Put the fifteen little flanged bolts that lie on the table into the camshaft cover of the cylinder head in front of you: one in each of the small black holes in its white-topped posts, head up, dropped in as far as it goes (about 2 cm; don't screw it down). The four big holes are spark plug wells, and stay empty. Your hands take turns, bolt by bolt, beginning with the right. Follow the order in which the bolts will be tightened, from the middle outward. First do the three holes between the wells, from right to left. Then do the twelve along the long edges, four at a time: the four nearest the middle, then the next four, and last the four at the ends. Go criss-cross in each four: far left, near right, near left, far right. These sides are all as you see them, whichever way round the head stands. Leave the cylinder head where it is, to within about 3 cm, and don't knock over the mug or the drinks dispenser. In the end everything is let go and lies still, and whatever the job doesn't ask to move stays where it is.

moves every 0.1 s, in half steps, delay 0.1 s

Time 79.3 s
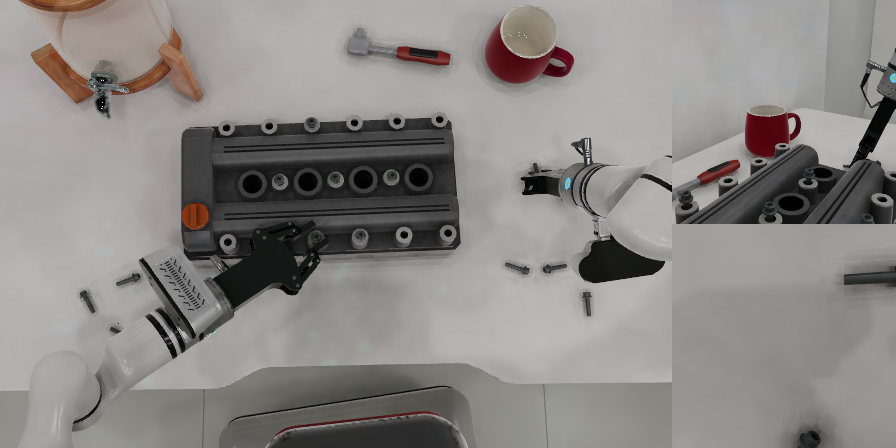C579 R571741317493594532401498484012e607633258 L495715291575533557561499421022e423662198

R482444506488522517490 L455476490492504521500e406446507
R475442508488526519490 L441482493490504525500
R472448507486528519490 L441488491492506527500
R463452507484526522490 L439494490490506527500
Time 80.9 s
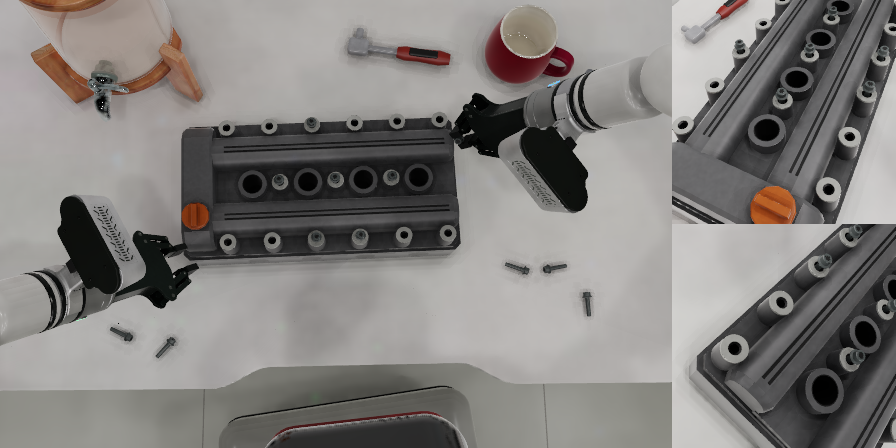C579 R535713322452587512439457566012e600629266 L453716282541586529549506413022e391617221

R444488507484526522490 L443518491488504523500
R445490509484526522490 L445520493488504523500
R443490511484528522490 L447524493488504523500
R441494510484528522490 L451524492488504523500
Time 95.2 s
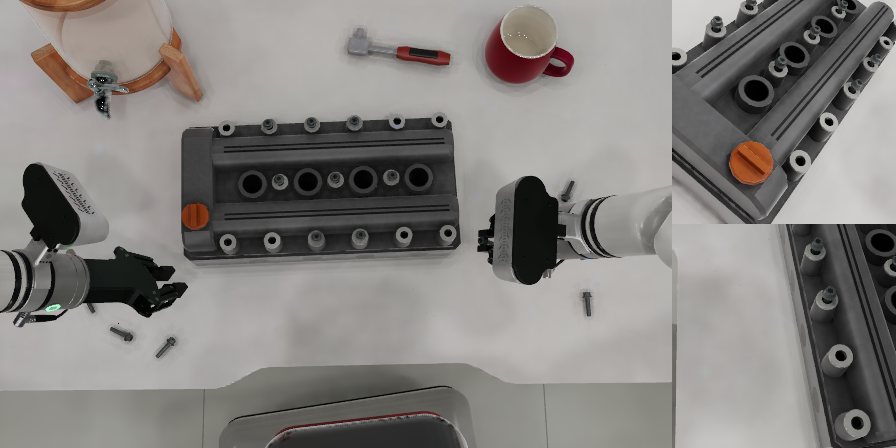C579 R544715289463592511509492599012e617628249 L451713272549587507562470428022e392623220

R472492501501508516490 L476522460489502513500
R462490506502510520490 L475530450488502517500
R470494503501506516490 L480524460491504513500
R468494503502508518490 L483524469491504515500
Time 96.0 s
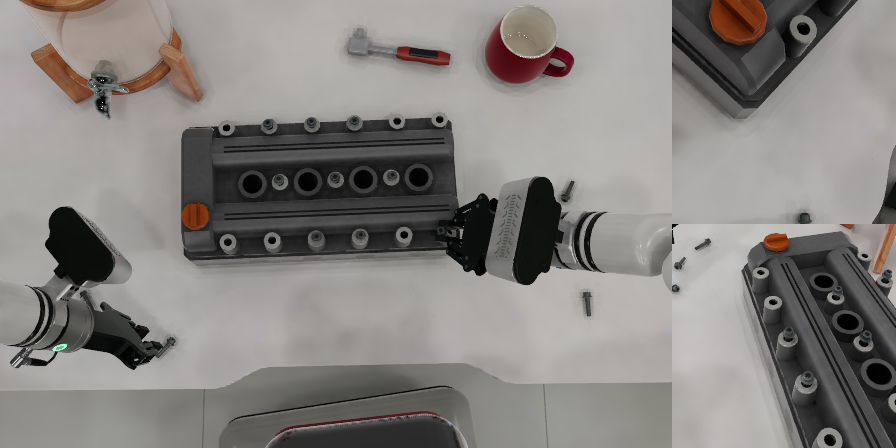C579 R530712291441578521524492597012e618637238 L442725257526596490569474432022e393622226

R466502501502518524490 L495528484488504523500
R472504503504518522490 L499524490490506523500
R476504502506518522490 L499524494492504523500
R482508500504520522490 L502522496492504523500
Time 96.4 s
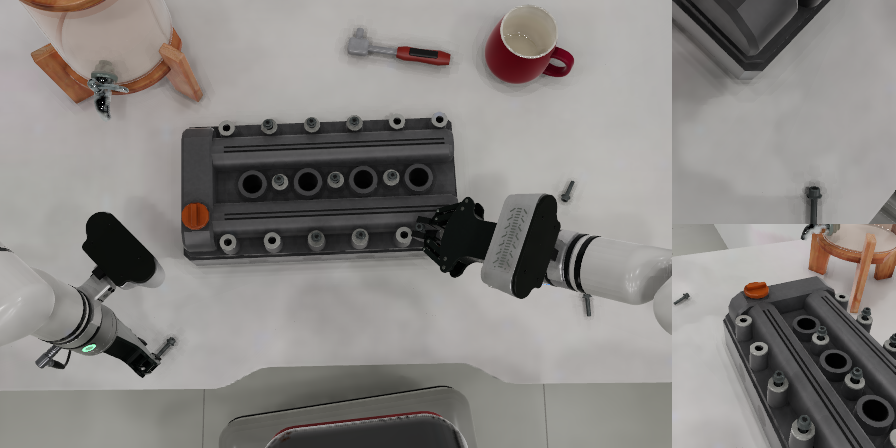C579 R524712292433567531537493593012e616645227 L441731254509598482572481433022e399625235

R486508499504520520490 L502518498492504525500
R492506499501512512490 L504510500495504514500
R494506501501514512490 L504508502497504514500
R494506505506518518490 L496512498496500522500
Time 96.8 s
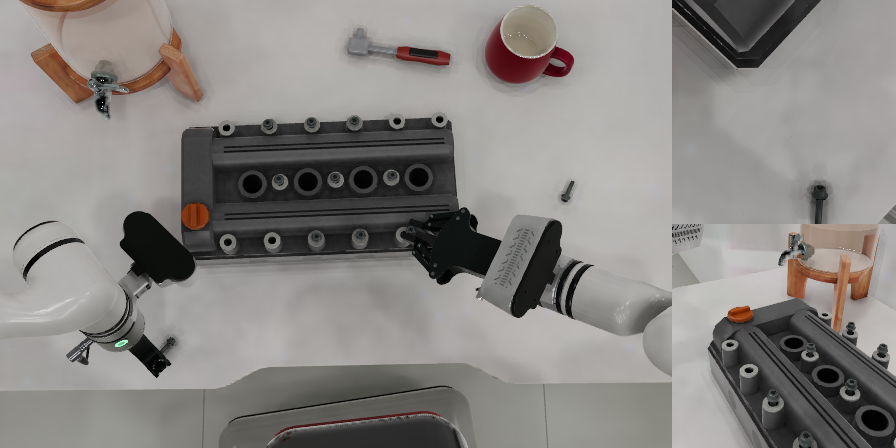C579 R522713292430559541547495588012e612650217 L440733253495597478574489433022e407629244

R494510497504522518490 L504512500494504523500
R498510500502524518490 L504512500494504523500
R498510500503516514490 L504510500498502518500
R500512500499514512490 L506510499499504512500
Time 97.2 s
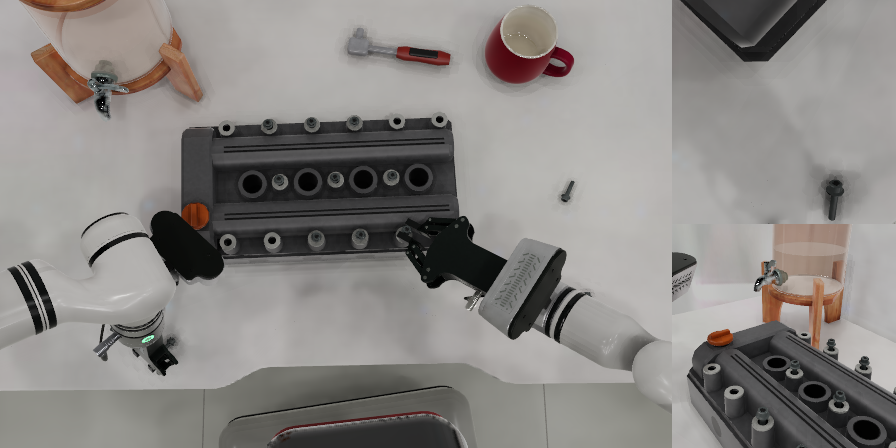C579 R522715292430549552558497582012e608654208 L440736253480595475574498433022e415632250

R498506500499508506490 L502506500499502506500
hold
hold
hold
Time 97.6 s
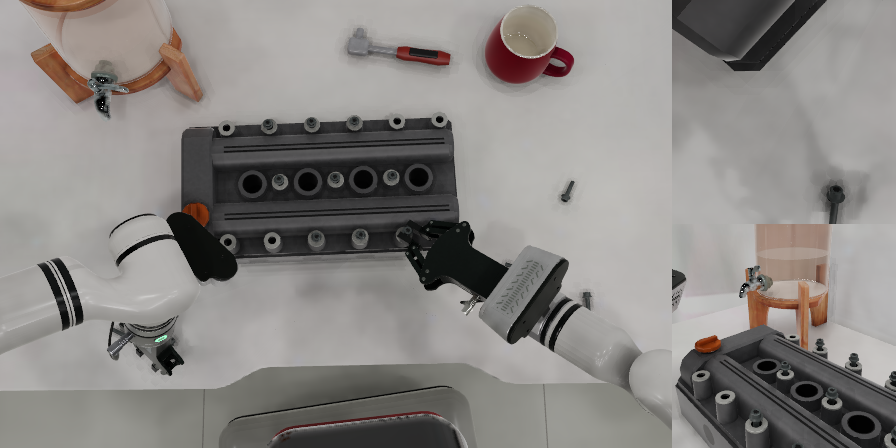C579 R522716292430548554561499580012e604656204 L440736253477594475574500432022e418634252

hold
L504504504
R500502500 L509508509
L511512511
R500504500 L513512511
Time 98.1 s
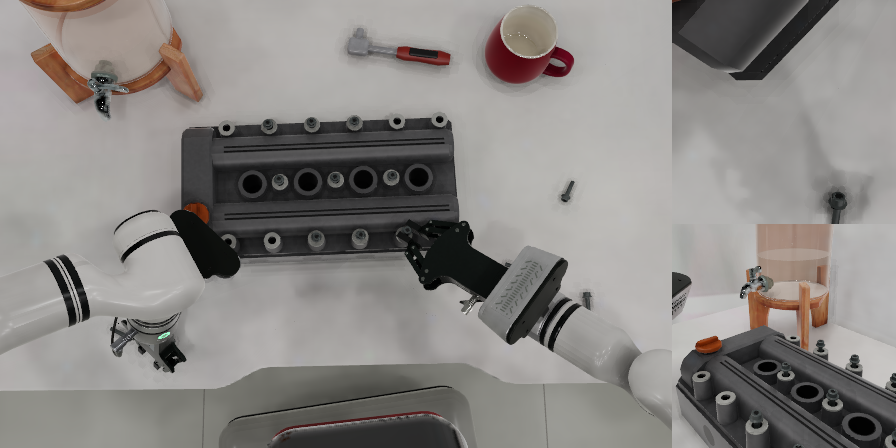C579 R521716292430547554560499580012e604656204 L441738254476594475574500433022e420635252

R500504500 L513512511
L511514509
L509508505
R502506498 L506508503
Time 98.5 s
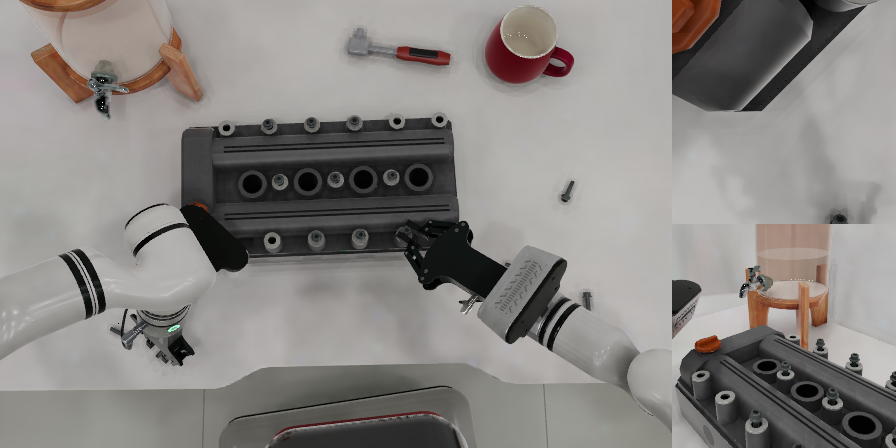C579 R521716292430547554561499580012e603656204 L443740256477594475574500433022e422636253

R504508498 L505510506
R502508498 L505512506
R500508500 L505512506
R498508502 L504512504
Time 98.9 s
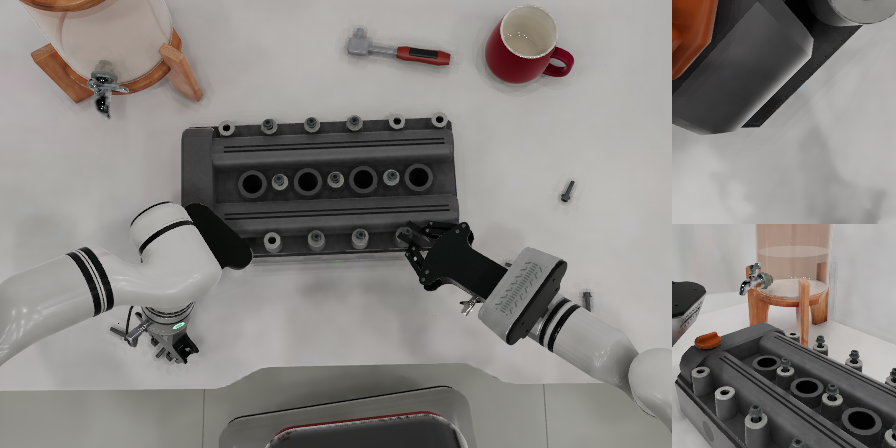C579 R521718292430547554560499580012e603657204 L444742257477594474574500433022e424637253

R498508502 L502510502
R498506500 L500506502
hold
hold
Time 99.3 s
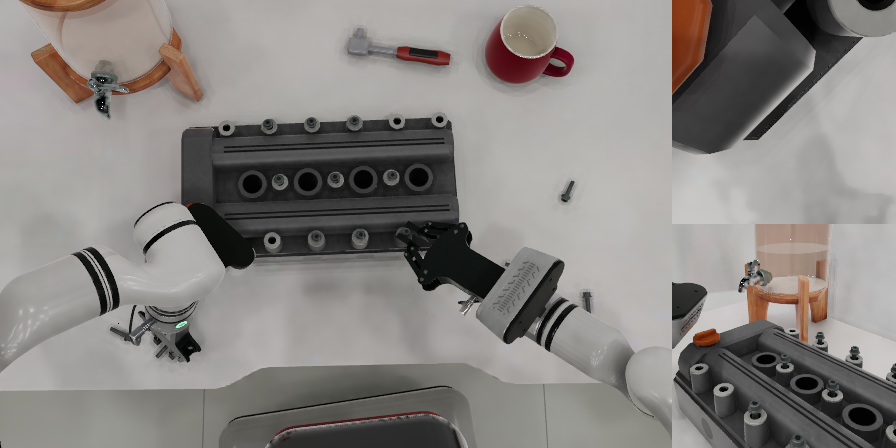C579 R521719292430548554561499579012e602657204 L444743257477594475574500433022e425638253

hold
hold
R500500500500500500514 L500502500500500500478
R500500500500500500512 L500502500500500500478
R500500500500500500509 L500500500500500500489
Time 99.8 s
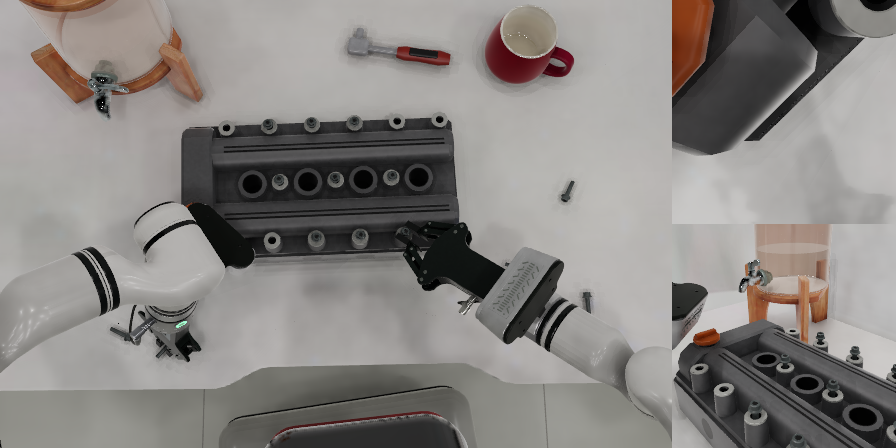C579 R521719292430548554561499580021e602657204 L444743257477594475574500433011e425638253

L500500500500500500489
R502490500496502500500 L502486502502500498489
R502480500492504503500 L502472502504500496490
R508474501486508505500 L503464506507498489490
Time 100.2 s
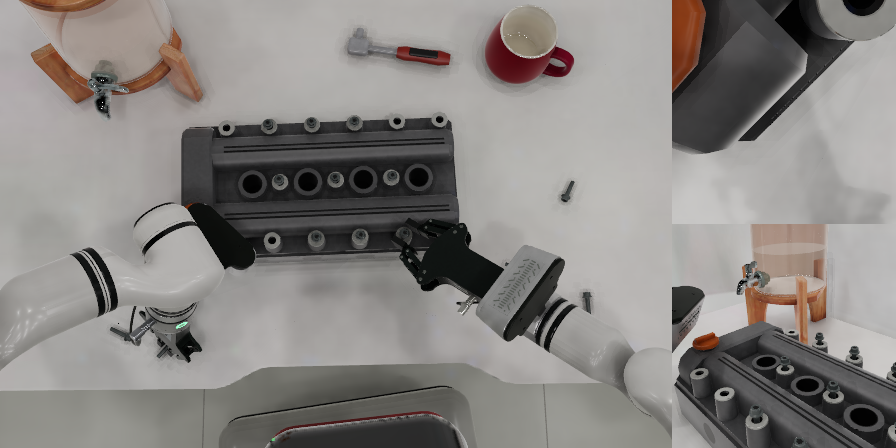C579 R521717292430548553562503578022e605655206 L445741258478595476573500432011e422636253

R512476501477512508500 L503462506507498485490
R518478500475514508500 L505464510508496483490
R522480500475514508500 L507466511510498483490
R524486496471516509500 L509468511510498483490
